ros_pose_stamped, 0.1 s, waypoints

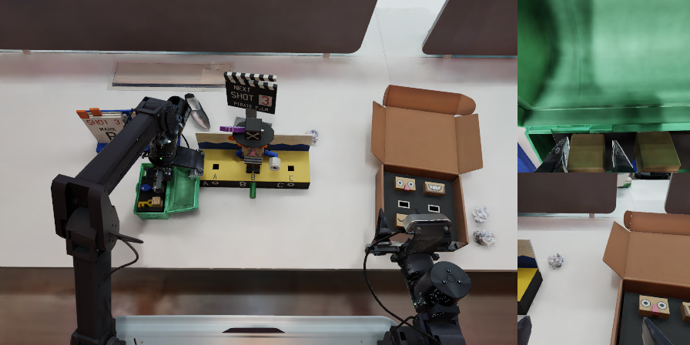R 255 -300 197, 98 3 -21, 3 -100 -2, 71. L 414 237 68, -1 26 -97, -100 -1 1, 24. Camera -2 -3 876, 46 -1 -89, 0 -100 1
right_pose: {position: {x: 0.2546, y: -0.2998, z: 0.1965}, orientation: {x: -0.778, y: -0.005, z: -0.628, w: 0.018}}
right_gripper: {position: 0.0708}
left_pose: {position: {x: 0.4135, y: 0.2372, z: 0.0680}, orientation: {x: -0.705, y: 0.697, z: 0.095, w: 0.088}}
left_gripper: {position: 0.0237}

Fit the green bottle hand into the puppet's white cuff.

right_pose: {position: {x: 0.2546, y: -0.2998, z: 0.1969}, orientation: {x: -0.777, y: -0.008, z: -0.629, w: 0.015}}
right_gripper: {position: 0.0721}
left_pose: {position: {x: 0.4126, y: 0.2366, z: 0.0700}, orientation: {x: -0.707, y: 0.695, z: 0.095, w: 0.091}}
left_gripper: {position: 0.0079}
